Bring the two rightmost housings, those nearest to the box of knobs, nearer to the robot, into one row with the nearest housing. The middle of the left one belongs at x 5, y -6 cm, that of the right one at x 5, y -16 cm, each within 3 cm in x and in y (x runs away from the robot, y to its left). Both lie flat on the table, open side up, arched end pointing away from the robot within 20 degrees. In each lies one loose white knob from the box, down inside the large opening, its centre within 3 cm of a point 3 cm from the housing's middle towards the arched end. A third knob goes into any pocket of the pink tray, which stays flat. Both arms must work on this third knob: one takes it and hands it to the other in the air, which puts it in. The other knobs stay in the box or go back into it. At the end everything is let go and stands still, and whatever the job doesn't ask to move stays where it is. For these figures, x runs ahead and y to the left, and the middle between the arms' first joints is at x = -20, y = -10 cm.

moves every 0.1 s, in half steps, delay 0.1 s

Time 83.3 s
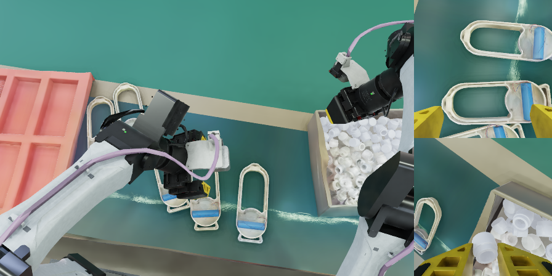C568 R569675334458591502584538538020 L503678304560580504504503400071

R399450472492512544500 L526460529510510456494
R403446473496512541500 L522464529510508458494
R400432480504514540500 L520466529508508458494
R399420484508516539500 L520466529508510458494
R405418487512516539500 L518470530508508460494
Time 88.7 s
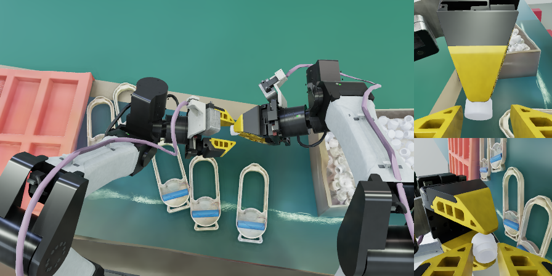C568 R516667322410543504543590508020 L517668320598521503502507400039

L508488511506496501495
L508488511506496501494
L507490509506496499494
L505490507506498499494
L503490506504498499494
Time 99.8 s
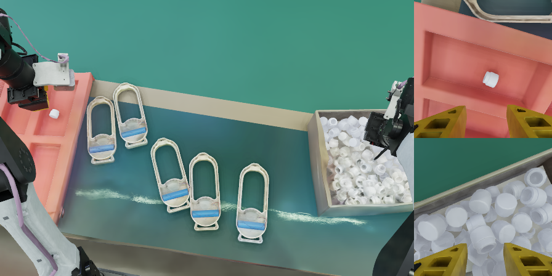C568 R603687331529586542592486465030 L408683348506599508519507402033

R504520514 L501460492506502501500
R504518514500498500495 L499464494506502501500
R504518512498498500495 L499466494507500503500
R504518512498498500494 L499466496508500503500
R503516510498498500494 L499468496508500503500
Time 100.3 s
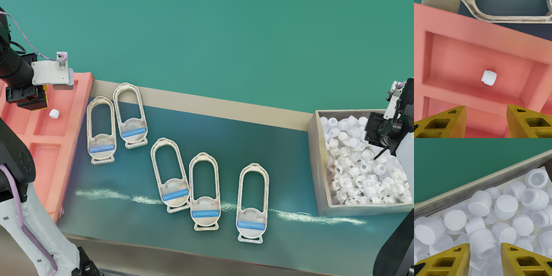C568 R603689331529586542592486464025 L408681347506599508519507402033

R501506508500498500494 L499472496506502501500
R501504506500498500494 L499486496
R501504506500498500495 L499502496
R501504506500500500495 L500508498
R501504506500500500507 L500508498
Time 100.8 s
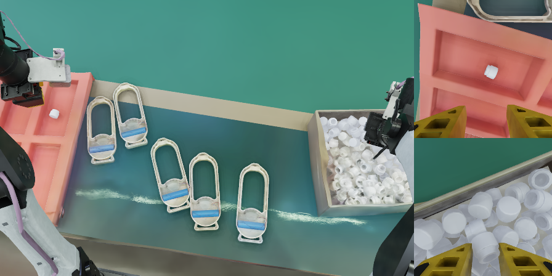C568 R604689332529586541592486465021 L408677347505599512519511402033

R501504506 L500508500
R501502506 L500508500
R501504506 L500508500
R501504504 L502508500
R501504506 L502508500
R501504506 L502508500
R501504506 L502506500
R501504506 L502506500
R501504506 L502506500
R501504506 L502506500
R501504506 L500506500
R501504506 L500506500
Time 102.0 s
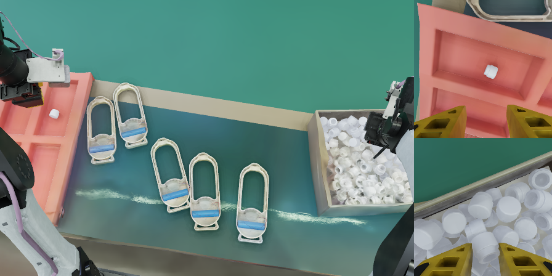C568 R604689332529587541593486465021 L408677347505599512519511402033

R501504506
R501504506
R501504506
R501504506
R498472502
R496442499
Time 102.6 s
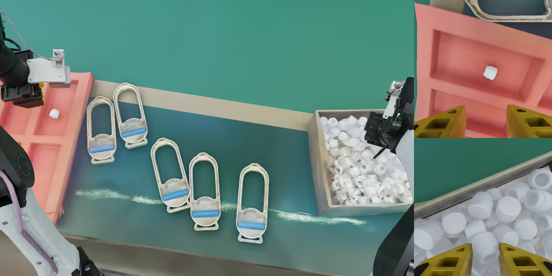C568 R604689332529587541593486465021 L408678347505599511519510402033

R461422483496496503500
R426410464489494506500
R403428445483494508500
R391444445483494508500
R398464440481496507500
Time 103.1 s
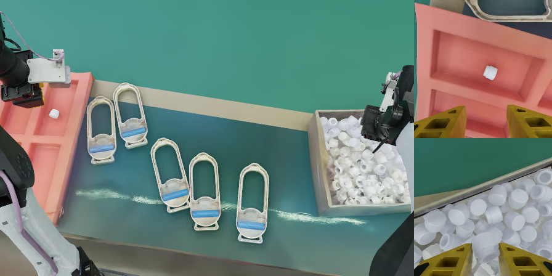C568 R595680331525589538594487470021 L408678347505599511519510402033

R430478445482500505500
R433482441482502505500
R429480439482502505500
R416478437480500505500
R429478443484500504500
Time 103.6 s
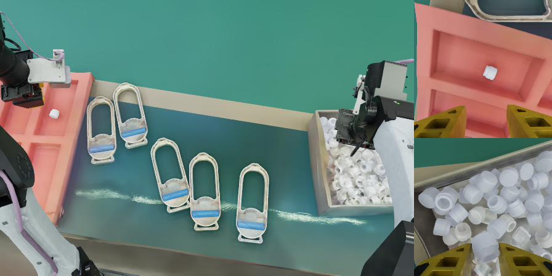C568 R580679326519593530596488475021 L408678347505599511519510402033

R433480441484500502500
R431478439484502502500
R420476435482500503500
R433476441484500502500
R437476440484502504500
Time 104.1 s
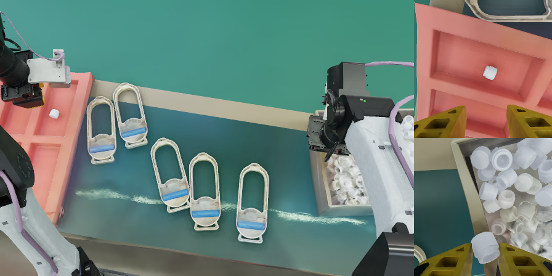C568 R564680320515597521598489482021 L408678347505599511519510402033

R435474441484502504500
R423472440482500505500
R434470449486500504500
R434474447485500506500
R433480441483502507500
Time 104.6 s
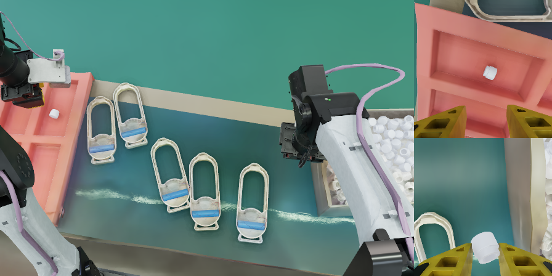C568 R551679314512598513599490486021 L408678347505599511519510402033

R422482436479500507500
R434484445480500505500
R437500444479500505500
R441518442474500504500
R434528437470498504500
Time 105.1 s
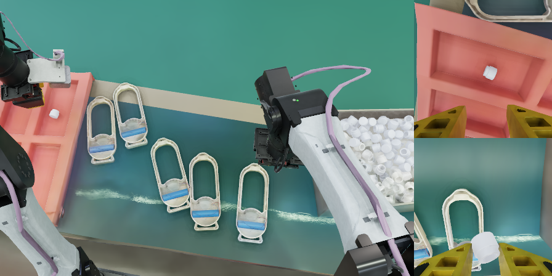C568 R537678309507600507599493490021 L408678347505599511519510402033

R450520445476500503500
R473534453480502503500
R493548463486504502500
R501568465486502500500
R501566467486500500500
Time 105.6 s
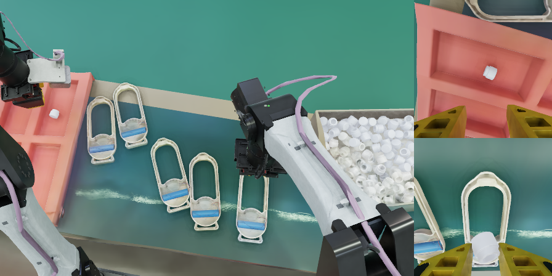C568 R529686305504600497600496493021 L408678347505599511519510402033

R503554475488500500500
R503538479492500501500
R505532479494500501500
R508530475492500499500
R508520473492500497500
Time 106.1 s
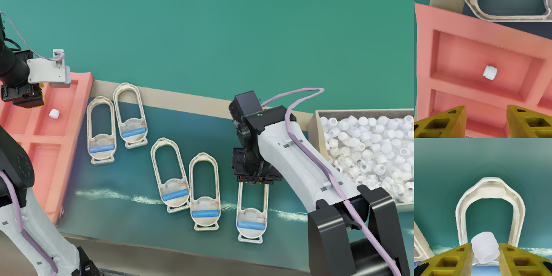C568 R528696304503600495600496493021 L408678347505599511519510402033

R508516475492500497500
R510514472492500497500
R510516470492500497500
R512520468490500497500
R510520468490500497500
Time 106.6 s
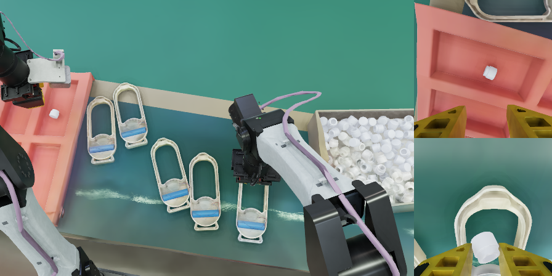C568 R528700305503600495600497493021 L408678347505599511519510402033

R510516470490500497500
R510508470490500497500
R510502470492500497500
R512500468491500495514
R511500466489500495507
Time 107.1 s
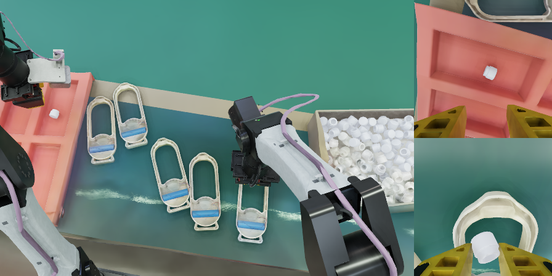C568 R528702305502600495600497493024 L408678347505599511519510402033

R511500466489500495500
R510496470492500497500
R507494479494500499500
R504490487
R502488498
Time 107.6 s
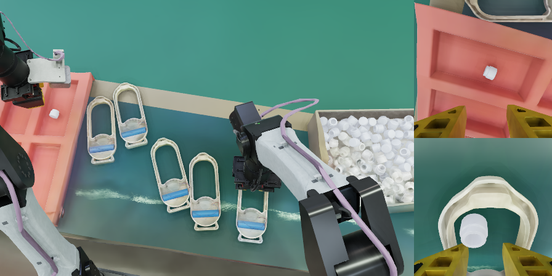C568 R529704301504599491600495493029 L408678347505599511519510402033

R500490502
R499492504
R499494504
hold
hold
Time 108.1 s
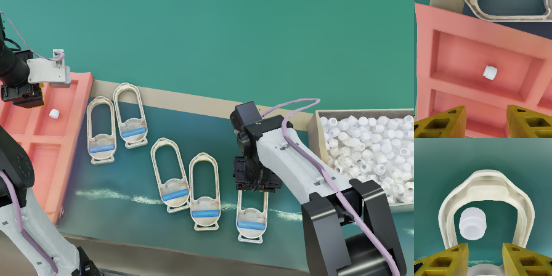C568 R529702301504600491600496493029 L408678347505599511519510402033

hold
R500468502
R498436502
R501392506506510497500
R501362510512520496500
R529384508511528494500
R557420504509534491500
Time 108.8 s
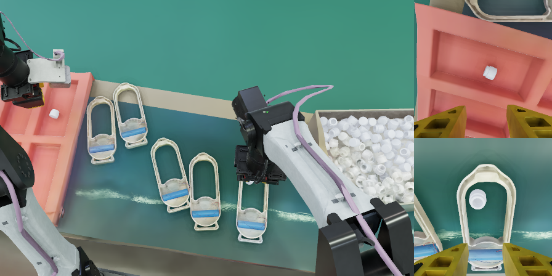C568 R529686303502600496599498489028 L408678347505599511519510402033

R575456503503536490500
R587482512504534487500
R586490522508530489500
R587494530513528490500
R566498527511520492500
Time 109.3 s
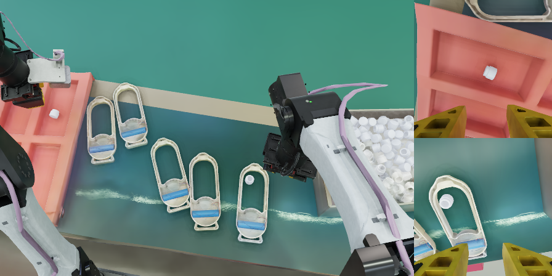C568 R543678304505600498595495468028 L408678347505599511519510402033

R566504527511518492500
R571506528511518492500
R583506533513520490500
R569506529513516490500
R569506529513516490500
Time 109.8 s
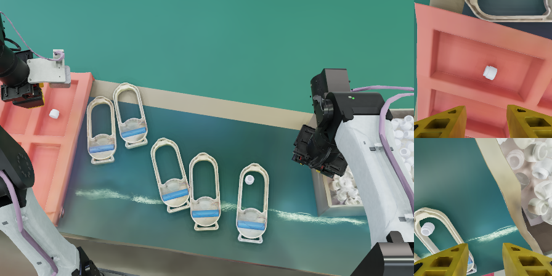C568 R558678308507600502588495453028 L408678347505599511519510402033

R571508530513516490500
R584508534513520490500
R573508530511516490500
R572510534511516490500
R574510540511516490500
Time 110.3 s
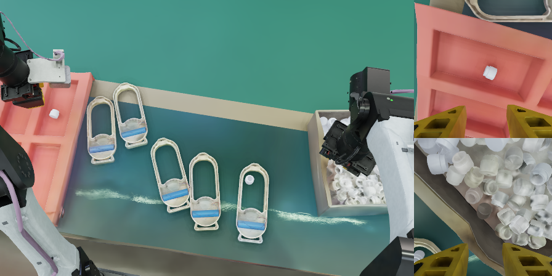C568 R572678310510599507581496441028 L408678347505599511519510402033

R587512546511520490500
R575512542511516490500
R575510544511516490500
R573510542511516490500
R575510546511516490500
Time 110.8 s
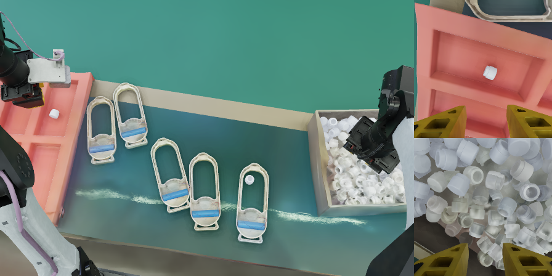C568 R585678313514599510573497432028 L408678347505599511519510402033

R574512540511516490500
R555510534507512491500
R545510534507510493500
R541508534507508493500
R541510531507508493500
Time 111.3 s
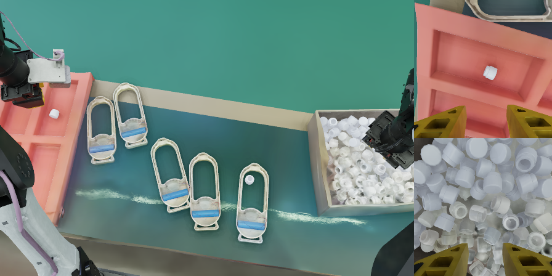C568 R594679316516598512567498426028 L408678347505599511519510402033

R536512529505508493500
R535512529505508493500
R533512530505508493500
R534510527505508493500
R534510527505508493500
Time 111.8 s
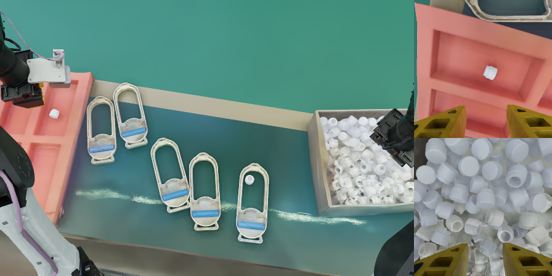C568 R599679317517598513564499423028 L408678347505599511519510402033

R528510526505506493500
R522510525503506493500
R518512524503504493500
R517512522503504493500
R517512522503504493500
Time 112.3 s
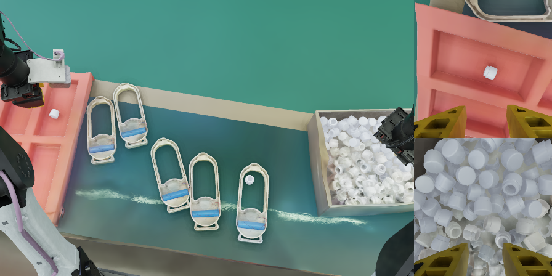C568 R600679318518597514563500423028 L408678347505599511519510402033

R515512520501504496500
R513510518
R510504513
R505500507
R503498504
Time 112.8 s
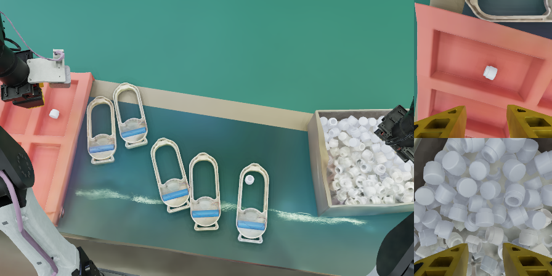C568 R602680320520597514562499422028 L408678347505599511519510402033

hold
hold
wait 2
R502518502
R507532503
R509538505
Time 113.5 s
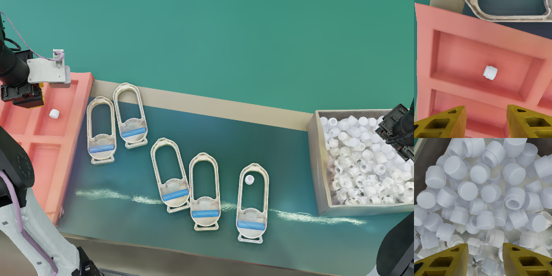C568 R603681321521597515562499421028 L408678347505599511519510402033

R508542501
R503542495
R501540494
R499532494
R501530494
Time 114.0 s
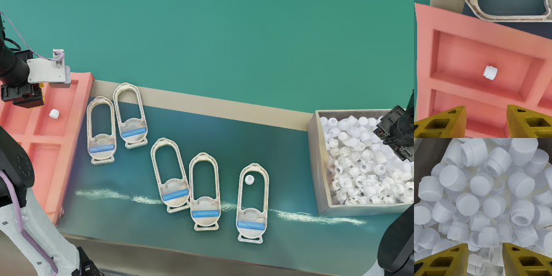C568 R604686323521596516561499421028 L408678347505599511519510402033

R501530492
R501532490
R499534490
R499530490
R496524488
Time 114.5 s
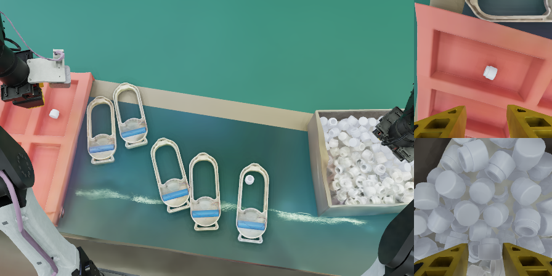C568 R605689324521596516561500421028 L408678347505599511519510402033

R496520486
R496518486496498503495
R494516487496498503495
R494516487496498503494
R492512489496496503494
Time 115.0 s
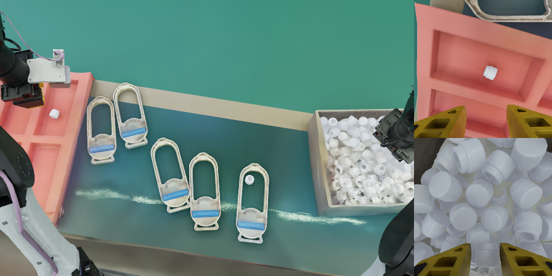C568 R606690323522596516561499420023 L408678347505599511519510402033

R495504495498496500494
R495502495498498500494
R495502497500500500495
R495502497500500502495
R497502496498500502507
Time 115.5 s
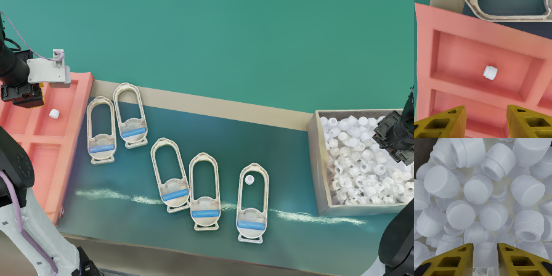C568 R605691323521596516562499421019 L408678347505599511519510402033

R497502496
R497502496
R497502496
R497502496
R497502496
R497502496
R497502496
R497502496
R497502496
R497502496
R497502496
hold
R498470498
R497440496
R473412492498494500500
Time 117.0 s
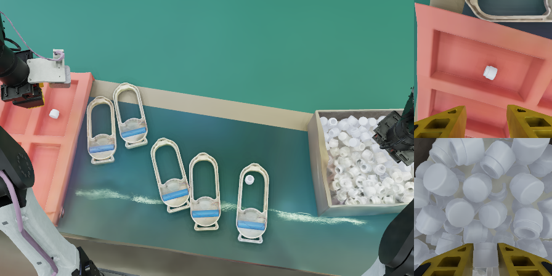C568 R605690322520597514562499421019 L408678347505599511519510402033

R452392493498488500500
R430408492500482500500
R414424494502478500500
R408444493502476500500
R433462495504482499500
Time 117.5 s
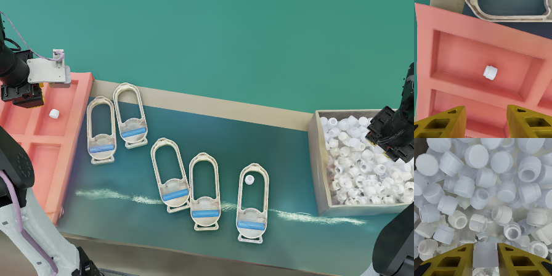C568 R594680318514599506568495427019 L408678347505599511519510402033

R436474491502482500500
R432476492502482500500
R420472491502478500500
R433470497508482499500
R433470497508482501500
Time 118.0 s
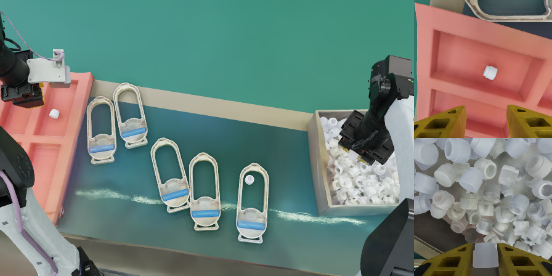C568 R579679314510599500578492437019 L408678347505599511519510402033

R430472494506482501500
R420474493505480503500
R433474495505484503500
R431478496505486503500
R428478494505486503500
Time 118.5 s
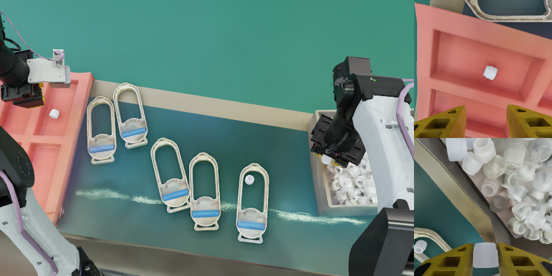C568 R565679311507600495586492449019 L408678347505599511519510402033

R416482494503482504500
R429482498505486503500
R429486500505488503500
R428492504505490503500
R416498506505488505500
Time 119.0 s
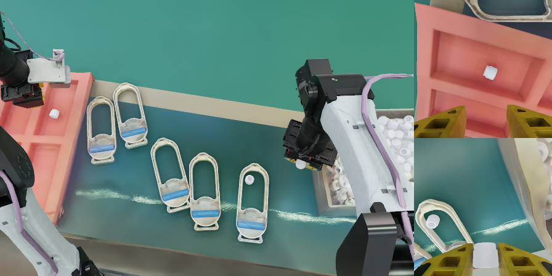C568 R551679309505599491591492460019 L408678347505599511519510402033

R429498512507490503500
R428504516505492505500
R424504519505492505500
R412508519503490506500
R426504517505492505500
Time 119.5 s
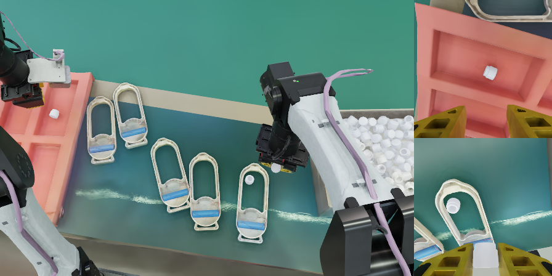C568 R537681307504599487595492469019 L408678347505599511519510402033

R423504515505490505500
R423504515505492505500
R412506519503488508500
R425504515503490506500
R423506511503490508500
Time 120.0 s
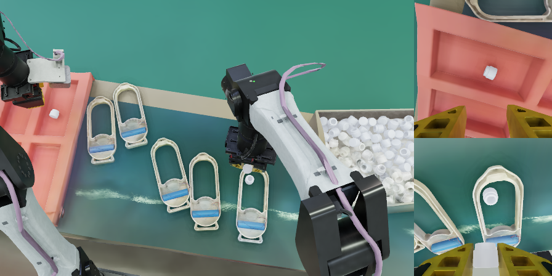C568 R522685308503598483597493478019 L408678347505599511519510402033

R421506509501490508500
R409510511501488508500
R423508511503490506500
R436526505501490506500
R450536503501492506500
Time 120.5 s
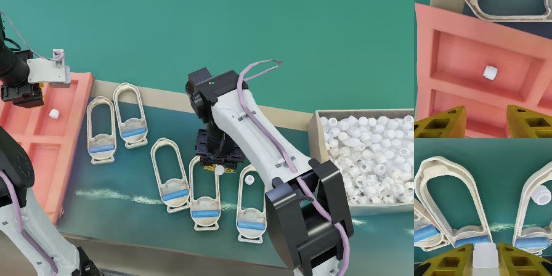C568 R508689307502598479599495488019 L408678347505599511519510402033

R452544505501492508500
R457540512503492508500
R461534512507492509500
R471530512509494509500
R478526513511494508500
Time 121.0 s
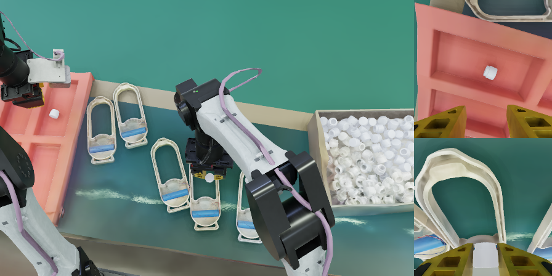C568 R503697306502597474599495491019 L408678347505599511519510402033

R481524511509496507500
R481520511509496505500
R481520511509496505500
R485524508507496505500
R485526506507496505500
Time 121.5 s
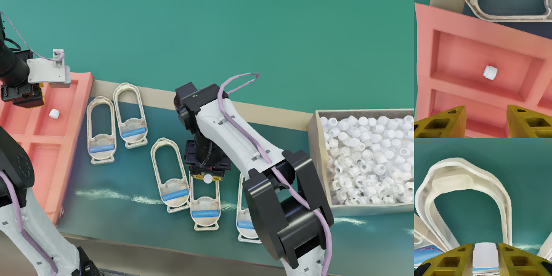C568 R503700306501597475600497492019 L408678347505599511519510402033

R485524508507496505500
R485516510509496505500
R483510510509496505500
R485506510508496503514
R485504510508496503508
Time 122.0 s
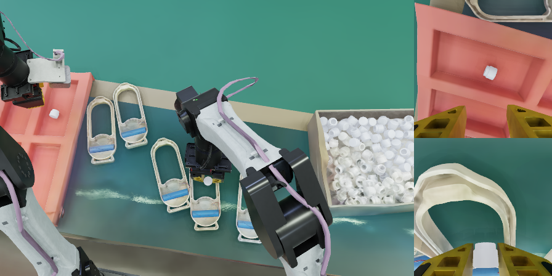C568 R502703306500597475600498492022 L408678347505599511519510402033

R487504508507496503500
R495504507506498501500
R495504507506498501500
R495502507506498499500
R495500507
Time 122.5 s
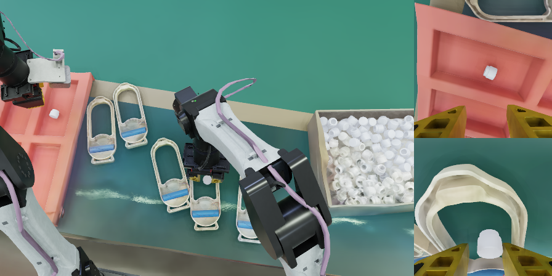C568 R501704306499597476600499492028 L408678347505599511519510402033

R497500505
hold
hold
hold
hold
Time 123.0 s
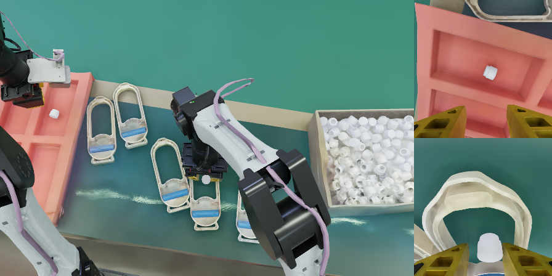C568 R501704307500598478600499493028 L408678347505599511519510402033

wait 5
R500472500
R500448500
R506414501502502502500
R509386509508504503500
R518382510520510499500
R524386513532516497500
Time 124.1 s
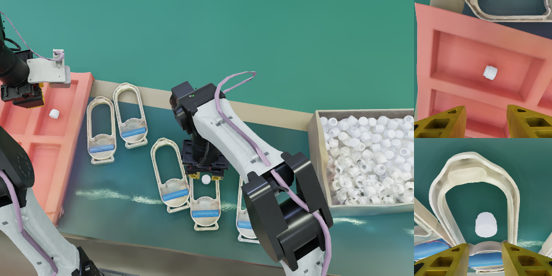C568 R501696306501597477600498493028 L408678347505599511519510402033

R532400512540522494500
R538418513541526492500
R537430519543528492500
R534434525546528493500
R528440528542524496500
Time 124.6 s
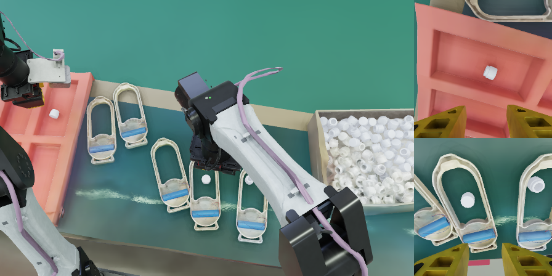C568 R508680306504600497598496481028 L408678347505599511519510402033

R524442527540522496500
R514458524530514498500
R507472519520510499500
R501482518514506502500
R500484516512504502500
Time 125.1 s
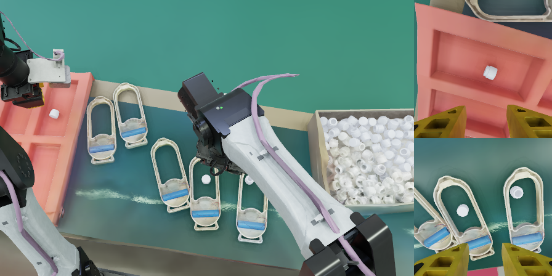C568 R511674307508599511596496472028 L408678347505599511519510402033

R500486514510504503500
R500484512510502503500
R499486510508502503500
R499486508508502503500
R501492504
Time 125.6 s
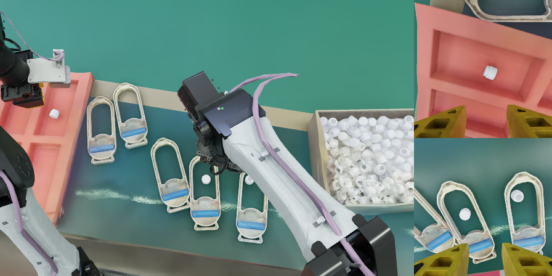C568 R511673309507599514595497470028 L408678347505599511519510402033

hold
hold
hold
hold
hold
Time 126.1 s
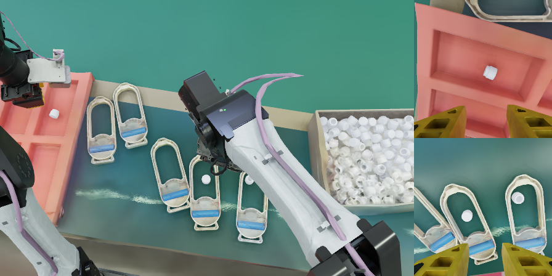C568 R511672309507598517595499470028 L408678347505599511519510402033

hold
hold
hold
hold
hold
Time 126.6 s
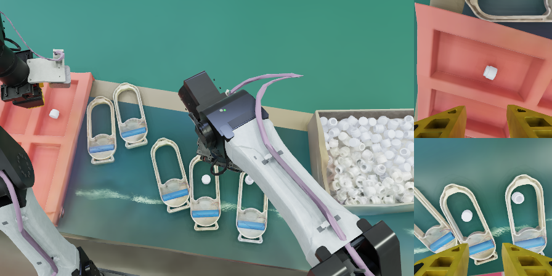C568 R511672309507598517595499470028 L408678347505599511519510402033

hold
hold
hold
hold
